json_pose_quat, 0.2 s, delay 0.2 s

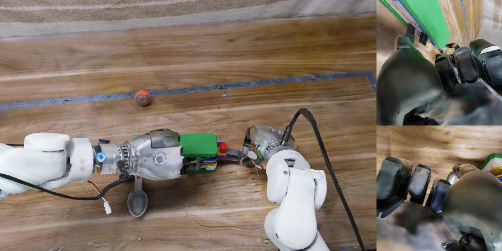R 505 -160 44, 19 29 -94, -83 55 0, 0, tips -3 -155 237, -5 -159 236, 5 -144 145, 30 -140 147, 46 -147 132. L 471 2 115, 58 -27 -77, -3 -95 31, 57, tips -52 132 236, -51 201 234, -22 150 141, 1 149 140, 15 160 128. Camera 29 42 881, 57 -9 -82, -15 -99 0
{"right": {"position": [0.505, -0.160, 0.044], "rotation": [0.157, -0.467, 0.866, 0.083], "gripper": 0.000, "thumb": [-0.003, -0.155, 0.237], "index": [-0.005, -0.159, 0.236], "middle": [0.005, -0.144, 0.145], "ring": [0.030, -0.140, 0.147], "little": [0.046, -0.147, 0.132]}, "left": {"position": [0.471, 0.002, 0.115], "rotation": [0.155, 0.939, 0.032, 0.305], "gripper": 0.057, "thumb": [-0.052, 0.132, 0.236], "index": [-0.051, 0.201, 0.234], "middle": [-0.022, 0.150, 0.141], "ring": [0.001, 0.149, 0.140], "little": [0.015, 0.160, 0.128]}}

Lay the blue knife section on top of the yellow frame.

{"right": {"rotation": [0.158, -0.467, 0.866, 0.083], "thumb": [-0.003, -0.154, 0.237]}, "left": {"position": [0.480, 0.063, 0.124], "rotation": [0.152, 0.939, 0.034, 0.305], "gripper": 0.056}}
